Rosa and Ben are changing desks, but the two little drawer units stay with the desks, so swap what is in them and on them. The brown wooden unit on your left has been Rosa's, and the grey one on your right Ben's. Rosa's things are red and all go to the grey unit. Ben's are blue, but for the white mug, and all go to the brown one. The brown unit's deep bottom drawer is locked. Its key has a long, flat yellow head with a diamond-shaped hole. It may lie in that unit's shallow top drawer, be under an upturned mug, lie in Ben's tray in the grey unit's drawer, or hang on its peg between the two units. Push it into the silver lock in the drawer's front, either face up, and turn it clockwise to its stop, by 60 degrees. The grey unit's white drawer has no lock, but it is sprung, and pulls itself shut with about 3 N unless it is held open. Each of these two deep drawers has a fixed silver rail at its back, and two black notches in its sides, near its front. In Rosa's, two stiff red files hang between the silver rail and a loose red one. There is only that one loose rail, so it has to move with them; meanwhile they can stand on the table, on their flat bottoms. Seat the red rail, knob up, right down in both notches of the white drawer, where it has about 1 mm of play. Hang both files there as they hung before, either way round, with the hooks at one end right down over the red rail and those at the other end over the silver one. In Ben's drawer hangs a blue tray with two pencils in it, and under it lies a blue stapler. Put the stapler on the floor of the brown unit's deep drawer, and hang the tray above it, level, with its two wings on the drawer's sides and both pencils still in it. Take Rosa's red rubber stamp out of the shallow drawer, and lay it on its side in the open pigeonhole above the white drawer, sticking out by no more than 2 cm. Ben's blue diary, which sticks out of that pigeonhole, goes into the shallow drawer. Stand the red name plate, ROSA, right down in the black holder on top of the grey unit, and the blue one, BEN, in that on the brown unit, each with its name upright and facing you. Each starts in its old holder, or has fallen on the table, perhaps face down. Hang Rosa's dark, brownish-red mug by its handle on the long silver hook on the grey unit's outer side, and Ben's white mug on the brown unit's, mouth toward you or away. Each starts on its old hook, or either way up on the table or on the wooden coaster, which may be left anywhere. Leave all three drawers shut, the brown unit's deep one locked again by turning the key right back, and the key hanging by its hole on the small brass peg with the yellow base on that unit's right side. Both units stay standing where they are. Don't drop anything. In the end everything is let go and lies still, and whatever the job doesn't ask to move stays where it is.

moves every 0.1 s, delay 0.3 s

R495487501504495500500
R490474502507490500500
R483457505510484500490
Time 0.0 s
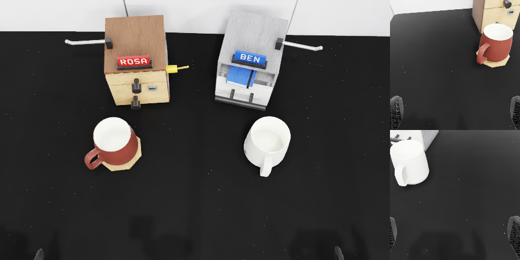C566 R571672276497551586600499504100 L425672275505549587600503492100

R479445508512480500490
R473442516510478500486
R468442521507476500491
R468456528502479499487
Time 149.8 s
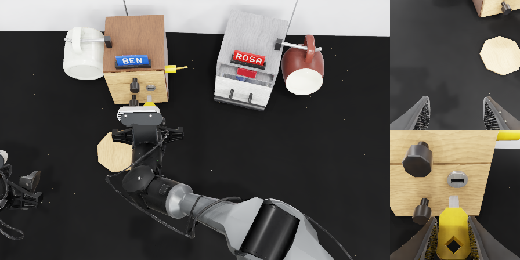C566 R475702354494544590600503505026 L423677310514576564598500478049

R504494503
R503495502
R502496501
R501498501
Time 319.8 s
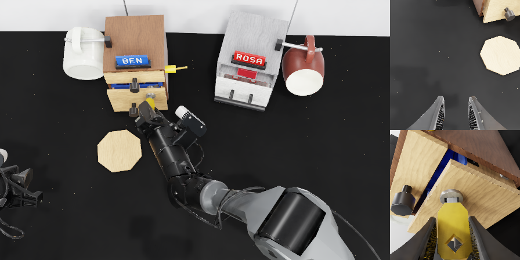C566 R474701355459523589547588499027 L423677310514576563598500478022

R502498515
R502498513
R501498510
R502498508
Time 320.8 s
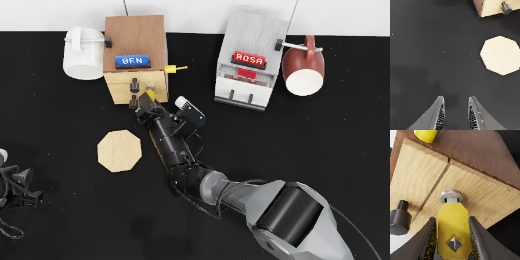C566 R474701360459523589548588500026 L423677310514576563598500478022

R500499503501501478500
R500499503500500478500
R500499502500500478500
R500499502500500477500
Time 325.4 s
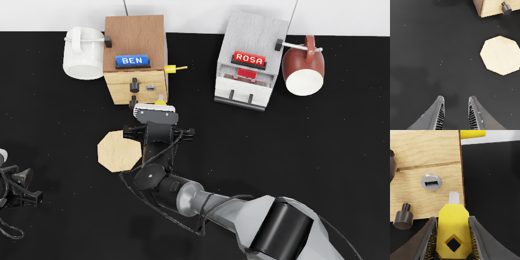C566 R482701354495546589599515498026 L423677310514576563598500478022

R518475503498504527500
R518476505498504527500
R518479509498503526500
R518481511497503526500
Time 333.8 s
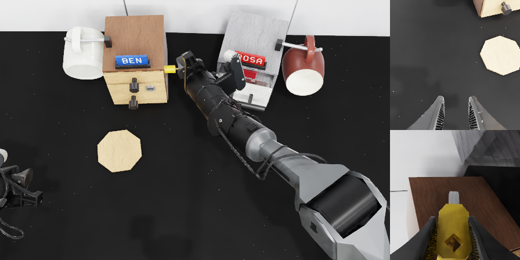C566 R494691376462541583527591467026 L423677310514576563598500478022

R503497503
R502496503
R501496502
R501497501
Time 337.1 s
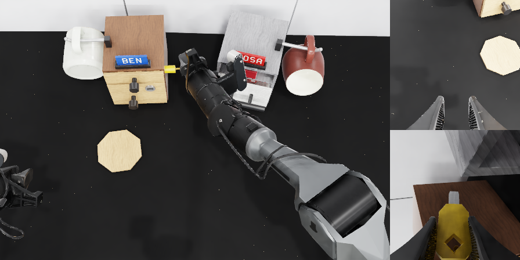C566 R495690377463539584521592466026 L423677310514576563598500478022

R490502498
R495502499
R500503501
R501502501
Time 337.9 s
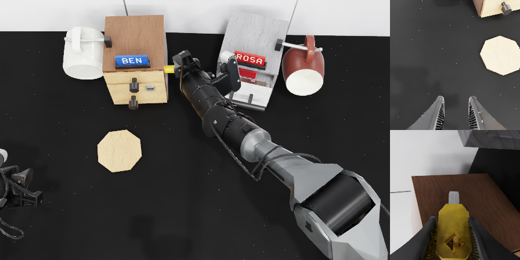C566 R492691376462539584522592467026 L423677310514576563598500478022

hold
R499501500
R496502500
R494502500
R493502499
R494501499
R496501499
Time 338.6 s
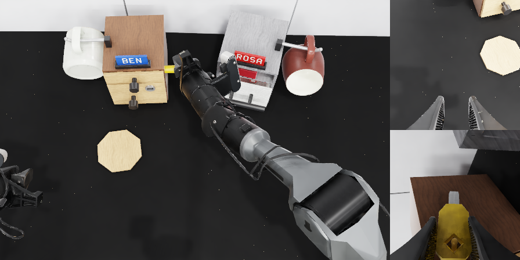C566 R492691376462539584521592467026 L423677310514576563598500478022

R498500499499500500514
R498500499499500500507
R498500499
R498500498
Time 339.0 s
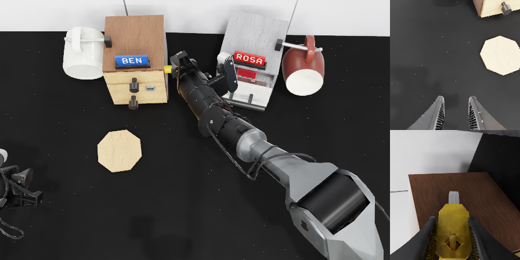C566 R491692376462539584521592467028 L423677310514576563598500478022

R498500498
R498501499
hold
R499500499500499500510
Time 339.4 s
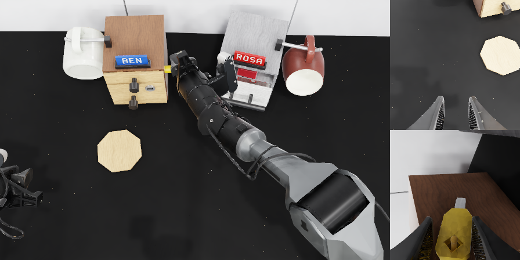C566 R491692377463539584521592466033 L423677310514576563598500478022

R499500499500499500510
R499501500500499500505
R500501500
hold
hold
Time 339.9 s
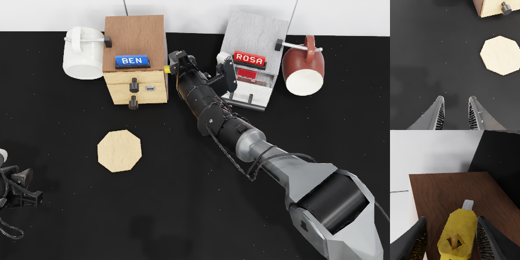C566 R490692376463539584521592467042 L423677310514576563598500478022

R501501500500500500514
R501501500500501500514
R501501500500501500507
hold
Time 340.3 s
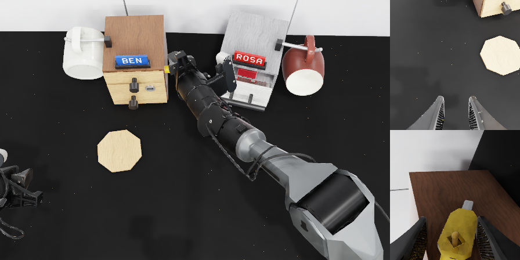C566 R490692376462539584521592467046 L423677310514576563598500478022

hold
hold
hold
hold
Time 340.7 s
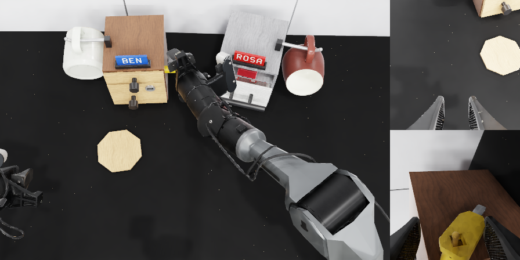C566 R490692376462539584521592467056 L423677310514576563598500478022

hold
hold
hold
hold
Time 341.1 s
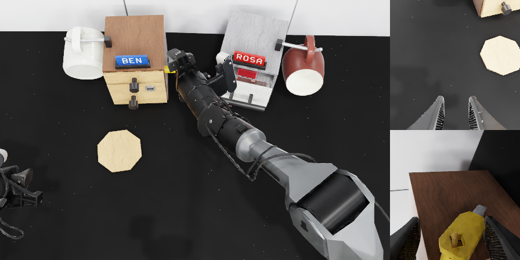C566 R490692376462539584521592467056 L423677310514576563598500478022

hold
R504496489
R509491478
R515487468
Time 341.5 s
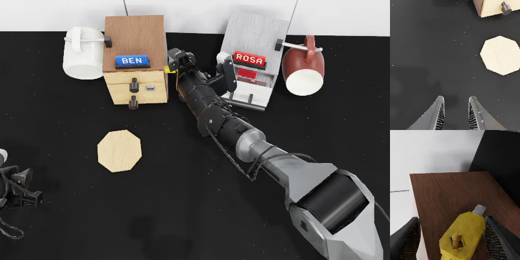C566 R490692376462539584521592467056 L423677310514576563598500478022

R519480465
R516481472
R518485472
R521489470
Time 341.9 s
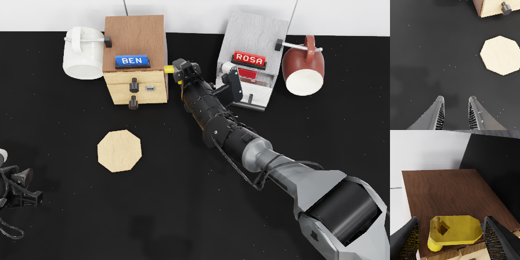C566 R494692369463542583522591465056 L423677310514576563598500478022

R524490468
R524490467
R525489466
R524490467
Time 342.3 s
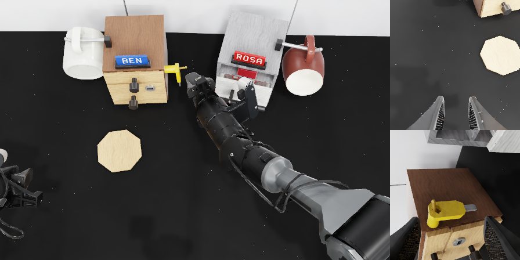C566 R501690359464541584522591465056 L423677310514576563598500478022

R523491469
R520491472
R517491476
R513492480
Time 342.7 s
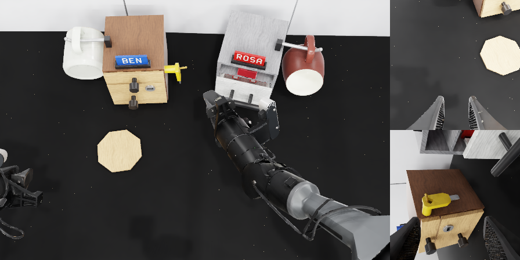C566 R510688348464541584522591465056 L423677310514576563598500478022

R510493485
R508493488
R506493490
R505493491
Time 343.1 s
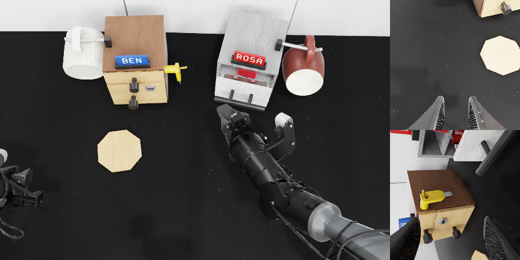C566 R516688340464540584522591466056 L423677310514576563598500478022

R505494492
R505494492
R505494492
R504494493
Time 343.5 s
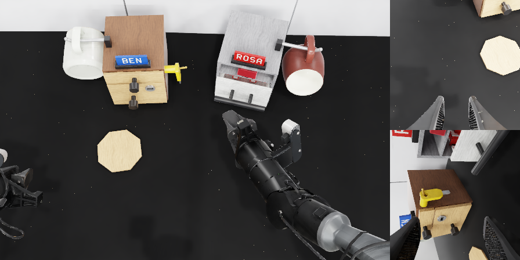C566 R519687337463540584522591466056 L423677310514576563598500478022

R502494496
R501495498
R500495499
R500495499
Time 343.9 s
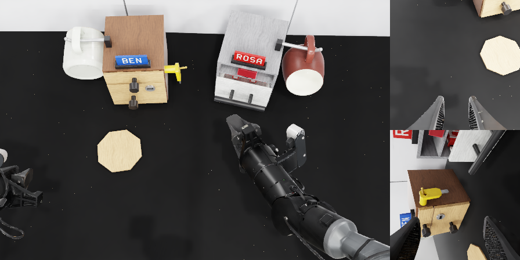C566 R520687335463540584522591466056 L423677310514576563598500478022

R500495499
R500495499
R500496499
R499497500
hold
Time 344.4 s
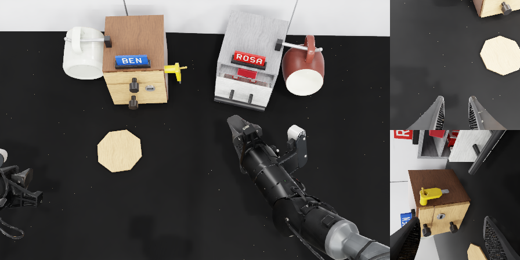C566 R521686335463540584521592466056 L423677310514576563598500478022

hold
hold
hold
hold
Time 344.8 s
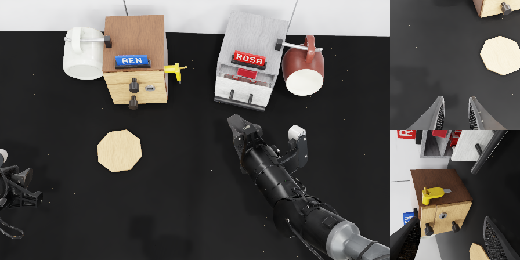C566 R520686334463539584521592467056 L423677310514576563598500478022

hold
hold
hold
hold
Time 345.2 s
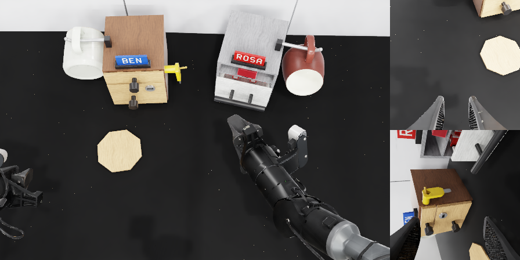C566 R520686334463539584521592467056 L423677310514576563598500478022

hold
hold
hold
hold
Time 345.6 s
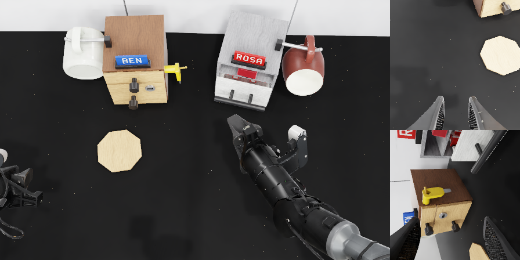C566 R520686334463539584521592467056 L423677310514576563598500478022

done
